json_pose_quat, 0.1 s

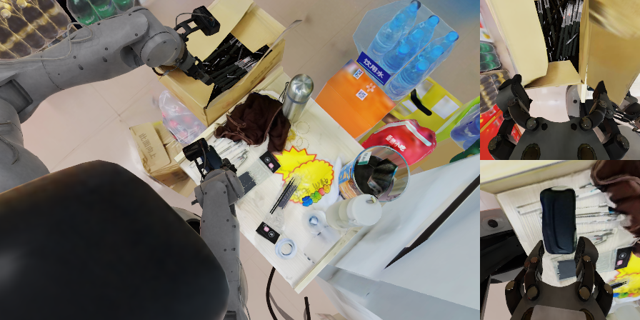R 285 132 15, 19 32 -93, 96 -26 10, 61. L 428 349 203, 35 -3 -94, -7 -100 0, 120. Camera 217 -46 1083, 13 15 -98, 72 -70 -1
{"right": {"position": [0.285, 0.132, 0.015], "rotation": [0.070, -0.775, -0.603, -0.175], "gripper": 0.061}, "left": {"position": [0.428, 0.349, 0.203], "rotation": [0.007, 0.984, -0.032, 0.176], "gripper": 0.120}}

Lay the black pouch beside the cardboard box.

{"right": {"position": [0.287, 0.132, 0.015], "rotation": [0.070, -0.775, -0.603, -0.176], "gripper": 0.040}, "left": {"rotation": [0.006, 0.984, -0.032, 0.177]}}
